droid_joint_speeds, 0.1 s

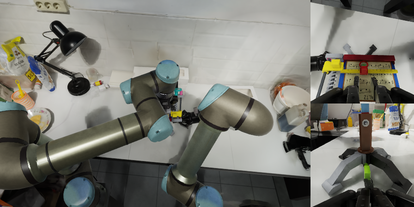R joints 60 -57 114 -90 -41 26, 468 -147 23, -9 94 -34, 99 10 1, 1. L joints 27 -98 99 -96 -78 -69, 375 -51 334, 21 4 -98, -13 99 1, 23. Camera -96 -38 1053, 56 2 -83, 6 -100 2

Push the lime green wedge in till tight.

[0.01, 0.00, 0.01, -0.02, 0.00, 0.00, 1.00, 0.00, 0.00, 0.00, 0.00, 0.00, 0.00, 0.73]
